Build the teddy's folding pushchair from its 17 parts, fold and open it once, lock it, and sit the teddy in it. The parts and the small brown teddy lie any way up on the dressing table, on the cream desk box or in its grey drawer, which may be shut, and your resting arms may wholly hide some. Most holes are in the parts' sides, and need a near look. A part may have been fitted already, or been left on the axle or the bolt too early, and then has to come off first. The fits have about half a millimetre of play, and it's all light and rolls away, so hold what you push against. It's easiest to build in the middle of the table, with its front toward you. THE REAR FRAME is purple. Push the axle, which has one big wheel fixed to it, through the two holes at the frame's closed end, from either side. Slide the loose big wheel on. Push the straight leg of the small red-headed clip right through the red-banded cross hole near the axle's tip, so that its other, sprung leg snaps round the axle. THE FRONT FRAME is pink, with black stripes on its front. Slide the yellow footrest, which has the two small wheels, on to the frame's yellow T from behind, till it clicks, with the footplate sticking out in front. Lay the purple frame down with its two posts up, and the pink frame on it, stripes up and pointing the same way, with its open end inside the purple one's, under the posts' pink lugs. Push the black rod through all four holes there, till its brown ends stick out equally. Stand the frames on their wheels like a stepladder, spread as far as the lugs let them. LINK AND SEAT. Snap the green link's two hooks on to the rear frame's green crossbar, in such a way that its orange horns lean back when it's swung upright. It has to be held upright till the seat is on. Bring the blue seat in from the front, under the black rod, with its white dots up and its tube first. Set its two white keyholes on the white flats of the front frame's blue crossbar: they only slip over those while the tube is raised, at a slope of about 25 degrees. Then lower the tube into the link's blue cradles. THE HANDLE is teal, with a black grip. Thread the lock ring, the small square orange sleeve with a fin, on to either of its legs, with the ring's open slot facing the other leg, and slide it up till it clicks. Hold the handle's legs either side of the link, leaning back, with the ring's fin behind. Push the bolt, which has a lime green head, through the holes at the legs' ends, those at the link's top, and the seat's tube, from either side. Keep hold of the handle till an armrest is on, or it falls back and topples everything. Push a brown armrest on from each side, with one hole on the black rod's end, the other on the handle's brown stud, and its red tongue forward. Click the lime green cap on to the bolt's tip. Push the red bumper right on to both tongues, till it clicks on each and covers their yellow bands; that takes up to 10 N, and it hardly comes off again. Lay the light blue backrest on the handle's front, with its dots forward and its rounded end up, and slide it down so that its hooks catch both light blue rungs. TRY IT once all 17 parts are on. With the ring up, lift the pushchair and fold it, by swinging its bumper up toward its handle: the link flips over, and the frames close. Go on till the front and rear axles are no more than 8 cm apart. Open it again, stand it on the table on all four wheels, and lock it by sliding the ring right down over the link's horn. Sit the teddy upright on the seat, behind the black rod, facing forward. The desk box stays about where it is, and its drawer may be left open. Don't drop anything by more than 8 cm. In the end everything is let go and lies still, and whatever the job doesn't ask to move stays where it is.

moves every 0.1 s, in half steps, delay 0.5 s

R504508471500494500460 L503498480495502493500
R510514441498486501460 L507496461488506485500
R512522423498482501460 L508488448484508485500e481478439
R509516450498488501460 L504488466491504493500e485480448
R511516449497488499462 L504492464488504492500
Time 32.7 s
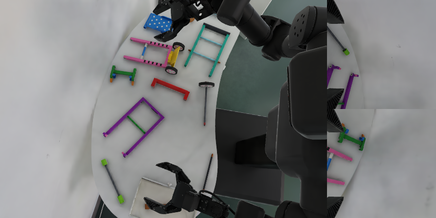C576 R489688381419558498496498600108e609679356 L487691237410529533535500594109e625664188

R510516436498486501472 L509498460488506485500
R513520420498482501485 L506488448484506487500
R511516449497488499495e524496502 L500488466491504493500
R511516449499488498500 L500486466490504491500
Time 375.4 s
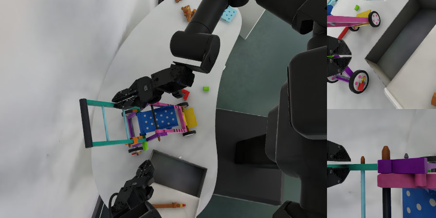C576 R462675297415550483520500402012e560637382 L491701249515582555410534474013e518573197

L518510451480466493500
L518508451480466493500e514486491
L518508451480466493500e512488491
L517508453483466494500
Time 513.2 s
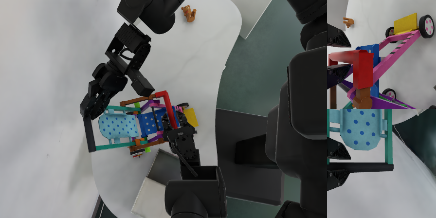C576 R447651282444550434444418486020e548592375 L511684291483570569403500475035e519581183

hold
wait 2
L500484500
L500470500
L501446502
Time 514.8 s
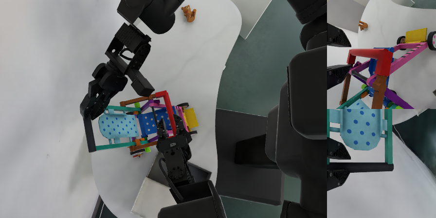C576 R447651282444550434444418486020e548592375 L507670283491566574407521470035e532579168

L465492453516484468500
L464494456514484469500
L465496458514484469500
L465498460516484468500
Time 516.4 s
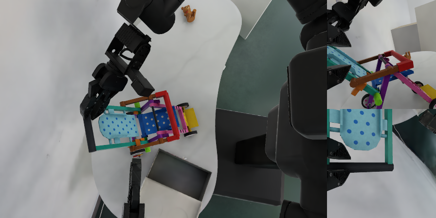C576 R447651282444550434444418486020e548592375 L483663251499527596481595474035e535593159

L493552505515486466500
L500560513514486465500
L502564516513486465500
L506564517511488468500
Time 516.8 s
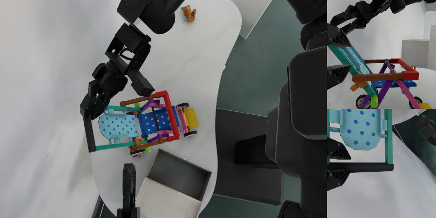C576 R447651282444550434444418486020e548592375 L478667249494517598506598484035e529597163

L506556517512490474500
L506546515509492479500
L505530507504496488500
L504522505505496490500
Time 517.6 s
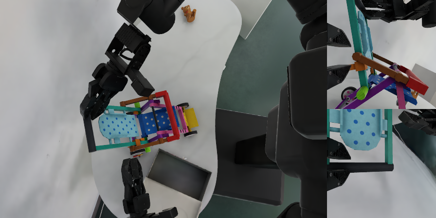C576 R447651282444550434444418486020e548592375 L476684254480502598545589507035e518614174

L504520505503496492500
L504520505503498490500
L503514503502498493500
L503508501
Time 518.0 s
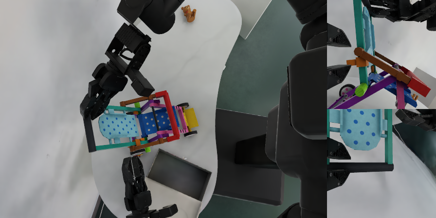C576 R447651282444550434444418486020e548592375 L476688255478501598550586511035e517618177

L502506499
L504504500
L504504500
hold
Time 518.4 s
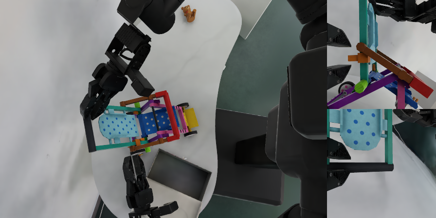C576 R447651282444550434444418486020e548592375 L476690256476500597555583514035e516621178

hold
hold
L499502513
L497500527501500497500
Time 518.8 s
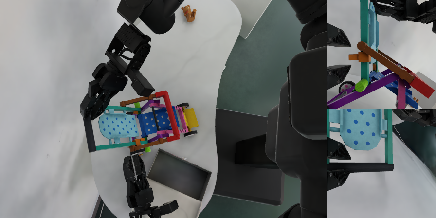C576 R447651282444550434444418486020e548592375 L476691256475500597555582515035e516622179

L497498531
L499500526499500498500
L500500517
L499498513
L494498513
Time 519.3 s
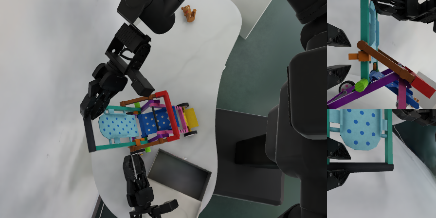C576 R447651282444550434444418486020e548592375 L476691258475500597555582515035e516622179

L496498517
L495498515
L498498511
L497498510
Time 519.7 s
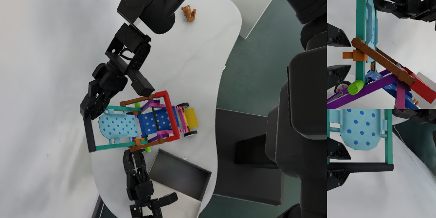C576 R447651282444550434444418486020e548592375 L476691262475500597557581515035e515622181

L498498505500500500465
L499498503500500500465
L501500502500500500475
L501500502500500500488
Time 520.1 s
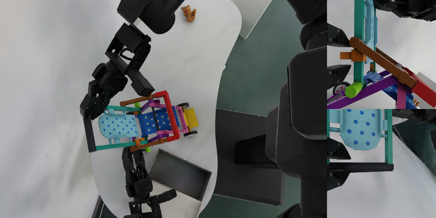C576 R447651282444550434444418486020e548592375 L475691265475500597556581515035e514622182

L501500502500500500488
L500500500500500500488
hold
hold
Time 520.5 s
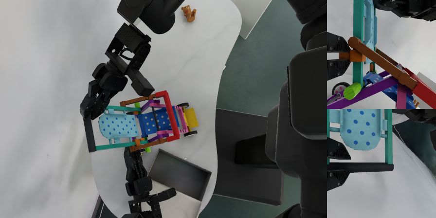C576 R447651282444550434444418486020e548592375 L474691266474500597557581515014e514622182

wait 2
L505508502
L510514505
L515522505
L521528505
L524532506
L512518504
L510514503
L510512503
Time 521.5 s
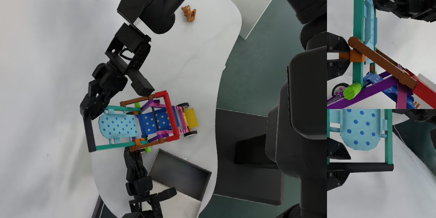C576 R447651282444550434444418486020e548592375 L475692266473499596556581517014e514623183

L510514503
L510514503
L507510502
L503504501
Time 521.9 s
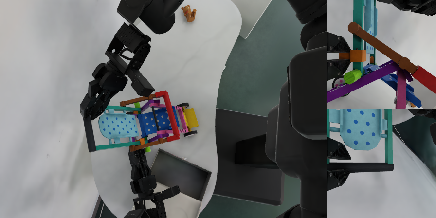C576 R447651282444550434444418486020e548592375 L478696267474500597557581515014e514625183

hold
hold
hold
R500500500500500500517 L503502501500500500517
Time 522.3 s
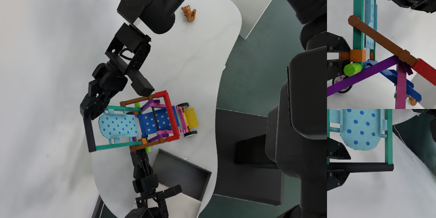C576 R447651282444550434444418486020e548592375 L479699267474500597557581515014e514626184

R500500500500500500517 L503502501500500500517
R500500500500500500515 L502500499500500500514
R497498503500500500506 L499498498500500500506
R497498503
R495498504
hold
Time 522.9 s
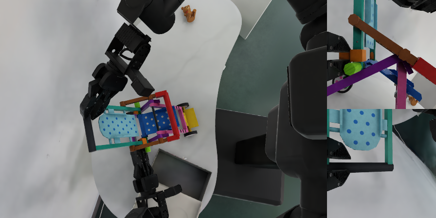C576 R447651281444550434444418486025e548593375 L480699267474500597556581515019e514627184

hold
hold
hold
hold
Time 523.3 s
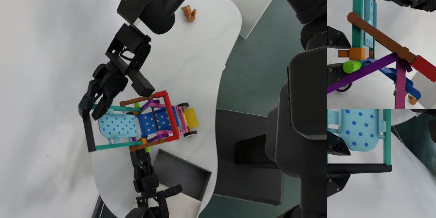C576 R447652281444550434444419486035e548593375 L480699267474500597557581515029e514627184

hold
R510492509 L495500487
R518486519 L490500474
R529472536 L481502449
R537464546 L478504436
R525472533 L483506455
R524500536506502500522 L492506486
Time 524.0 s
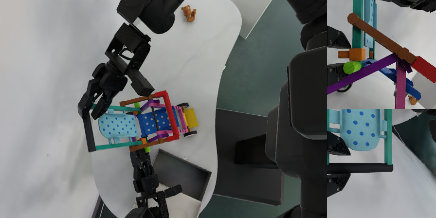C576 R447651282444550434444419486035e549592375 L480699267475500597557581515029e515627184

R533524547511502494522
R538528561511504494517e542512538
R521516539506502498507e529514525
R523516534505502496500
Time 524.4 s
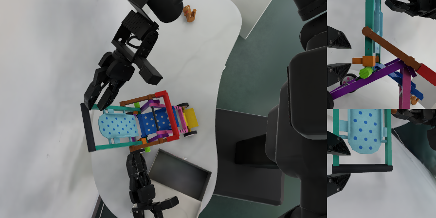C576 R453647288444550434443419486035e555590381 L477699257475500597557581515029e516628182

R532522546509502495500
R536528561512504493500
R523516538507502495500
R522514536507502495500e529514519
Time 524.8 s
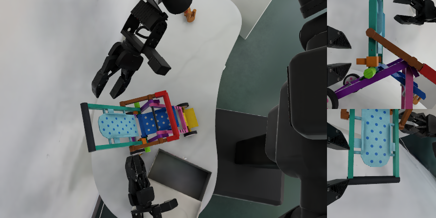C576 R458651297445556438440422482056e562590386 L476699256474500597556581515029e516629182

R533524547509502495500e537520524
R536528557509504495500
R524518536507502495500
R522516536507502495500
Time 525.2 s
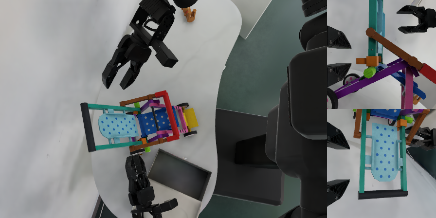C576 R464655306447562442437426479058e568592391 L476699257474500597556581515029e516629182

R530522546509502496500
R537528559511504494500
R524516536507502495500
R520514537507502495500
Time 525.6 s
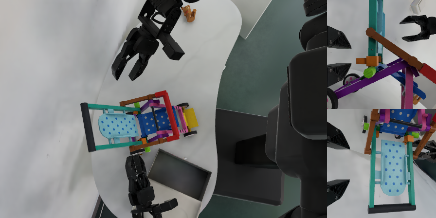C576 R470660315449567447433430475058e574594395 L476699257474500597556581515029e516629182

R531524548509502495500e538524516
R537528559511504494500e547532517
R523518534505502496500
R521514533506502498500
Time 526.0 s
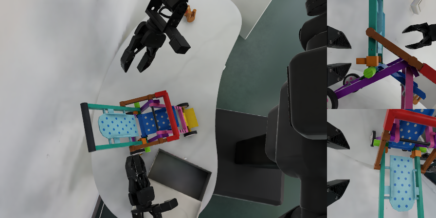C576 R476665324451573452430434472058e581596397 L476699257474500597557581515029e516629182

R530522546509502496500
R536528557511504494500
R523518534507502495500
R523516534505502496500
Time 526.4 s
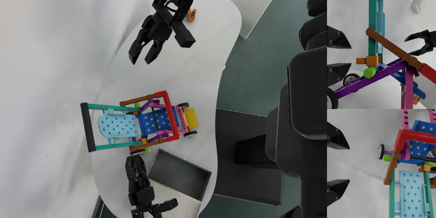C576 R482670333453578458427439469058e587600400 L476699257474500597556581515029e516629182

R530522546509502495500
R537530559511504494500
R522516535507502495500
R523516534505502496500
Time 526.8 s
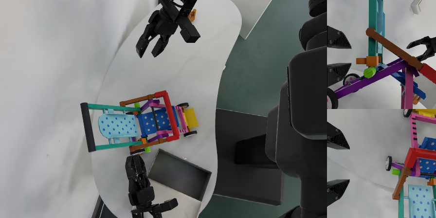C576 R487674342455582464424444467058e594603401 L476699257474500597556581515029e516629182

R528522547509502495500
R534530562511506494500
R520516537507504497500
R522518536507504495500
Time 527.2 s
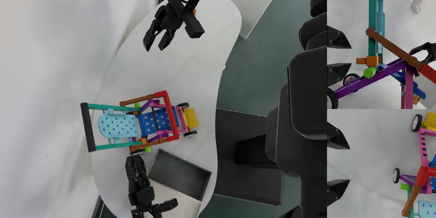C576 R493679351458586469421449465058e599606402 L476699257474500597556581515029e516629182

R529524549509502495500
R537530559511504494500
R523520538507504495500
R523518534505502496500
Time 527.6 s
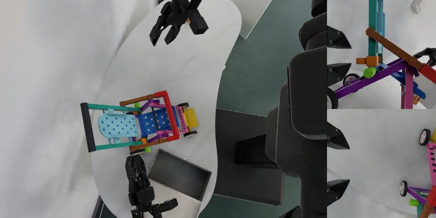C576 R499683360462589475419455464058e605608402 L476699257474500597556581515029e516629182

R531524548509502495500
R537532563512504491500
R523520538507504495500
R522520536507504495500
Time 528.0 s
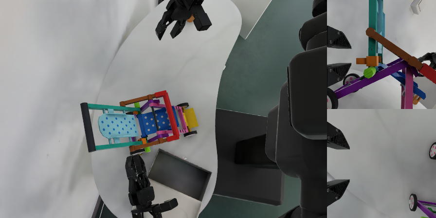C576 R504688369465592482416460463058e610611402 L476699257474500597556581515029e516629182

R531526548509502495500
R539532558510504492500
R526520539507504495500e512494498
R524520536507502495500e510490498
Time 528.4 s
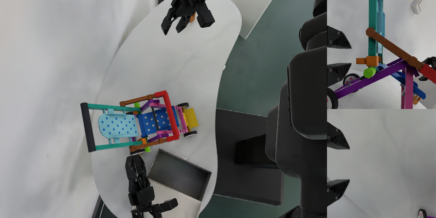C576 R510692378468594488414466462058e614614401 L476699257474500597556581515029e516629182

R533526547510502492500
R540534560512504491500
R524518540507504497500
R525520538507504495500
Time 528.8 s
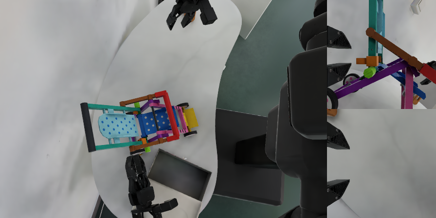C576 R516697387472596494412472462058e617615401 L476699257474500597556581515029e516629182

R531526548509502495500
R540532560510504492500
R527520539507504495500
R525520538507502495500
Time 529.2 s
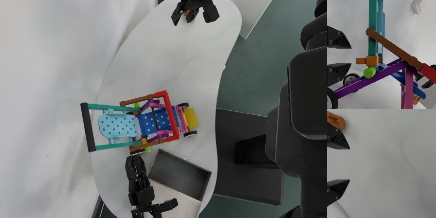C576 R521702396476597500410478461058e619614401 L476699257474500597556581515029e516629182

R533526547510502492500
R538530556510504492500
R527522537507502495500
R522518530505502496500
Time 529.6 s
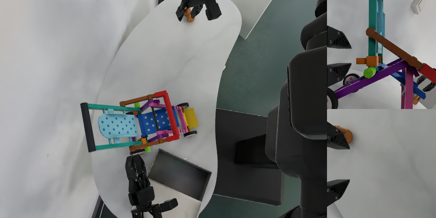C576 R527706405480598506409484462058e620615400 L476699257474500597556581515029e516629182

R519516529505502496500
R519516529505502496500
R517514521506502498500
R513510518
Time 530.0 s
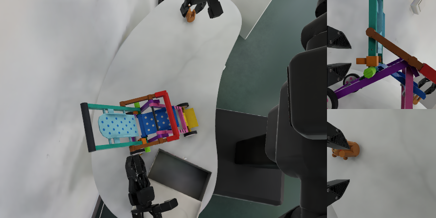C576 R533711415485598513408491463058e621615400 L476699257474500597556581515029e516629182

R511508513503500497500e496490501
R509508514e494490502
R507508512
R509506514502502499500
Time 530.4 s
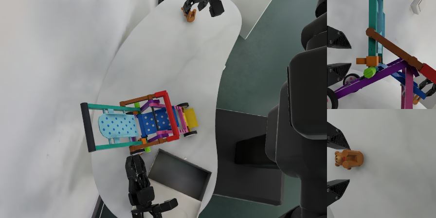C576 R536714420487598516407494464058e621615400 L476699257474500597556581515029e516629182

R507506512
R505504507
R504504505
hold
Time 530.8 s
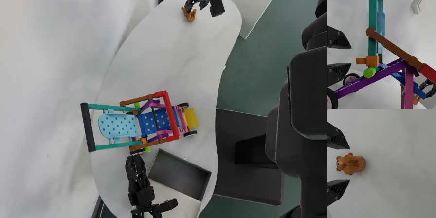C576 R538715422489598518407496464058e621614400 L476699257474500597556581515029e516629182

hold
hold
hold
R499516503501498497500
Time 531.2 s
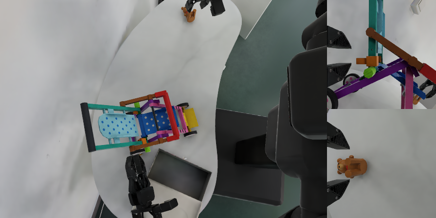C576 R539716424489598519407496465058e621614400 L476699257474500597556581515029e516629182

R495530504500498494500
R495532504500498494500
R495526504500500496500
R497520503
R496516501
R499516503
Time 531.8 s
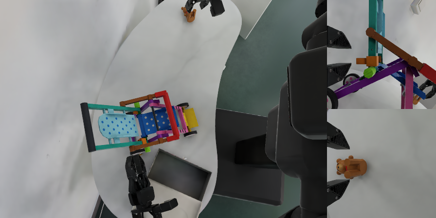C576 R539718425490598519407497464058e619614400 L476699257474500597556581515029e516629182

R501516502
R501514502
R498510501
R498508501
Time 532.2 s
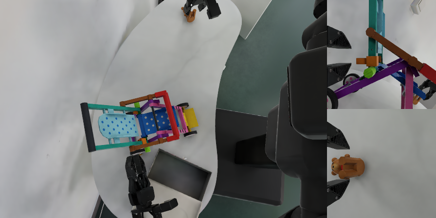C576 R538723426492598519407500463058e614614401 L476699257474500597556581515029e516629182

R499504498499500498460
R500502500499500498460
R499500498500500500460
R500500500498500501460
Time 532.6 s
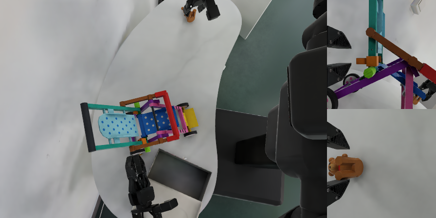C576 R538726426492598519407500463058e612614402 L476699257474500597556581515029e516629182

R499500498498500501460
R500500500500500500460
hold
hold
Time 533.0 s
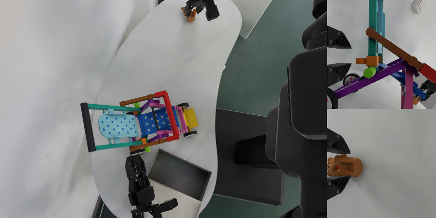C576 R538726426493598519407501463042e611614402 L476699257474500597556581515029e516629182

hold
hold
R498460494 L504452499497504508524
R498420490499496503490 L508404499490510514524
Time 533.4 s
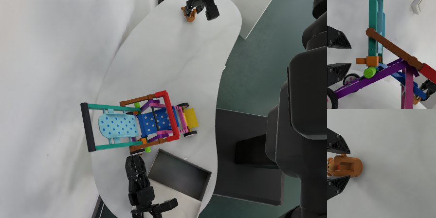C576 R538726426493598519407500463042e611614402 L476699257474500597556581515029e516629182

R479392472495488515490 L501370497490510519518
R474390454494482519490 L502368499491510521506
R475390445493480522490 L506372498491510521500
R476390443493478522490 L506372498491512521500
R478388442493478520490e542490486 L506372498489512521500
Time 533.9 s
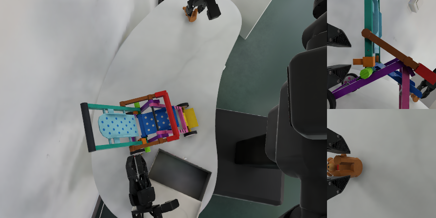C576 R539722425495598518407502462042e614614401 L478695256477503597555583511041e517623179

R476388443493478520490e533484490 L506372500489512521500
R483394444494478519490 L510382498486514526500
R485396444494478519490 L516396496483516530500e553448476
R483408451494482517490 L516428496485516527500e540466483
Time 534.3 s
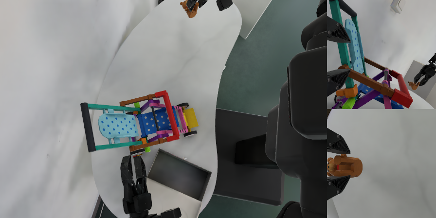C576 R536702415482598512414490451042e626614399 L479671256484508598544590500052e524602168

R483422461496484517490 L512454498490512523500
R487432464497486514490 L513472500488512519500
R491452476497492510490 L508480499492508514500
R490458467497490510490e504488499 L510488498492508514500
